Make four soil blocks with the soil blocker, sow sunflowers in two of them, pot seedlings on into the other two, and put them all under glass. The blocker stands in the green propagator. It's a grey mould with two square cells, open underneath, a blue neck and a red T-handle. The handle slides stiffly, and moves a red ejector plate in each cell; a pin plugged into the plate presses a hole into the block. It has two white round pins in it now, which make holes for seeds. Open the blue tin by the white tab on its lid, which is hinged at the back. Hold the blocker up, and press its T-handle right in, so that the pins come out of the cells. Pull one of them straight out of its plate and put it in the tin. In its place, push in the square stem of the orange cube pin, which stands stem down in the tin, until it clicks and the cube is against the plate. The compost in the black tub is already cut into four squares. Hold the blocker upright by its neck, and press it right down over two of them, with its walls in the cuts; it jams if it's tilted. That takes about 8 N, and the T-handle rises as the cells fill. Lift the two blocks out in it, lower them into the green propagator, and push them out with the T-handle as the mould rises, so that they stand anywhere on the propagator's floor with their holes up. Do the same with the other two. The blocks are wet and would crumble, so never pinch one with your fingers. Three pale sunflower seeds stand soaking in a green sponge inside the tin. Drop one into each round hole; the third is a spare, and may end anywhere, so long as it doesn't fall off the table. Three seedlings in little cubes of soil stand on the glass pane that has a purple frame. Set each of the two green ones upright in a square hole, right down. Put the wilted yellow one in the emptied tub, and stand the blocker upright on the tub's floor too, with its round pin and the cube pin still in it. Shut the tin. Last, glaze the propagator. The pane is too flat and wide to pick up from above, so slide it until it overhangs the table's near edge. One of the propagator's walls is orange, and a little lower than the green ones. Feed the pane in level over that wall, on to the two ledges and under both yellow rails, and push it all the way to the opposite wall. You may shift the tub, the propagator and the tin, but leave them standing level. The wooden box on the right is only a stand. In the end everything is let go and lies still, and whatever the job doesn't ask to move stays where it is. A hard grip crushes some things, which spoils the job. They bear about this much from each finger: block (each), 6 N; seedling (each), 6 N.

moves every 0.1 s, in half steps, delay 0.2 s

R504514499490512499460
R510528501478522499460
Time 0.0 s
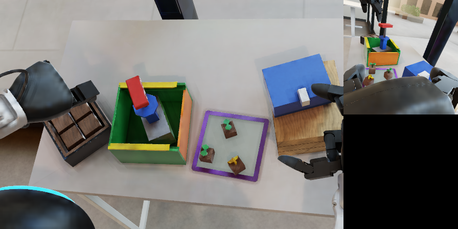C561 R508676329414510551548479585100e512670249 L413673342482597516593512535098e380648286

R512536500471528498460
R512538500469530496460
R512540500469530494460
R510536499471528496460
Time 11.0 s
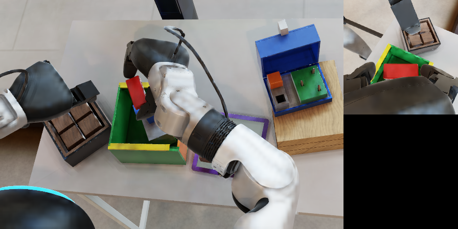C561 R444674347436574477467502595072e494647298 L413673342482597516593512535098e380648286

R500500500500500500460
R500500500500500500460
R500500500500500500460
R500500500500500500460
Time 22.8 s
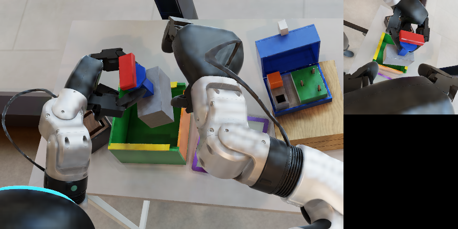C561 R466648339436575517487467594064e515641289 L449666346591540505492505600019e419668288

R507492493520500499500e512512482 L496500499498506482490e491504495
R511492488530498500500 L496500499496506472490
R507492493522500501500e511512480 L498500498497506480490e493504495
R511492488530498498500 L496498501496506470490
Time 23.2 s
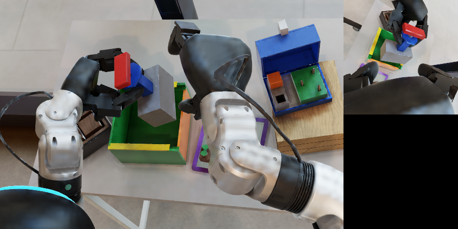C561 R468648338437573525487457590064e518644286 L448666346596529503494507600019e419669288

R507490493520500499500e509510481 L496500499497506480490e491504495
R513494488528498498500 L496500499496506470490
R507494493520500499500e509512479 L497500496497506480490e491504495
R509494491530500498500 L496498499496506470490
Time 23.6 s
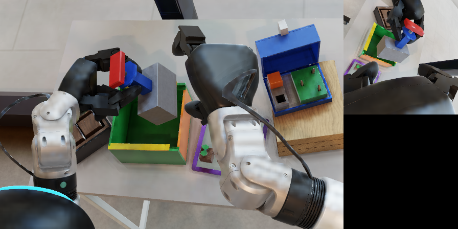C561 R470647337437569535486445583064e521646281 L448665346599516501498509600019e418669287

R503494494522500499500e506508483 L498498498497506480490e492502497
R505500489528498498500 L498498498496508470490
R499502492536498497500 L496496499497510464490
R497504494526498498500e504516481 L496498499498508470490e497504494
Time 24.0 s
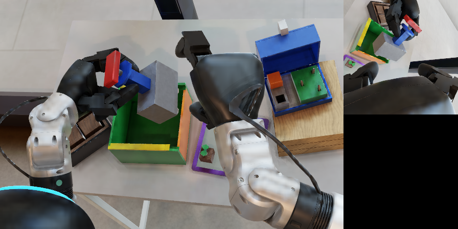C561 R472646335438563546486433573064e522648277 L447665347600501498502511599019e417669287

R495504497530500498500 L495496497498508468490
R498504498518500500500e499512490 L499496496499506478490e494502497
R494512499526500497500 L497496496496508470490
R488514500534500497500 L495494497497510462490
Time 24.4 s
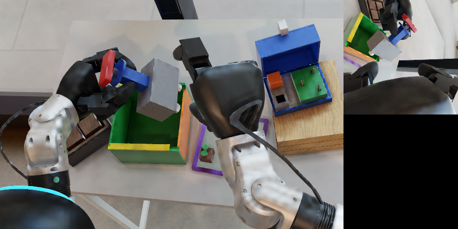C561 R471646335438555556485421560064e523651274 L446664347599485495507512599019e417669286

R490516499526500497500e491520495 L495496497496508468490e498500498
R488516500528500496500 L498490498497508466490
R486516500532500498500 L496486499499508462490
R482522498540500497500 L494486501498510454490
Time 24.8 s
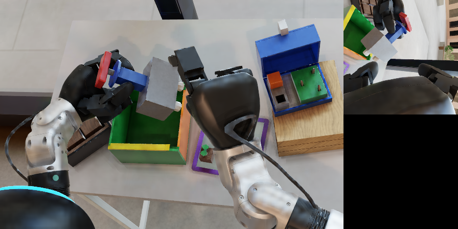C561 R470647335438546564484413547064e521653273 L445665347595470493511514598019e417670286

R482522498542500496500 L494486501499510450490
R488518498528500496500e484518502 L496488499499508466490e499496506
R488518498526500497500 L494490499499508466490
R488518498528500496500 L494488499499508466490
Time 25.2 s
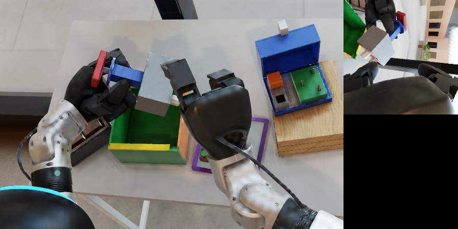C561 R467649336439530574483405524064e518658274 L444663348584447491518513597019e417669288

R490516497524500497500 L496490499500508468490
R494512497514500498500 L494488499499506464490
R497506496 L494486499498508458490
R498504498 L490486501498508452490
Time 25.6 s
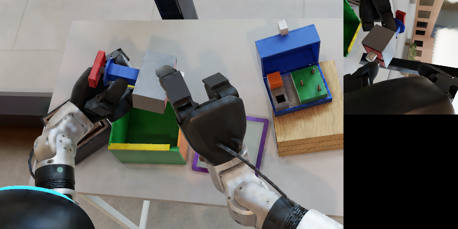C561 R465651336440519578481402510064e515660275 L444662348574434489524511596019e418668289

R500504498 L490486501497510450490
R498504498 L490488501497510450490
L488488500497508450490
L490494499497504466490
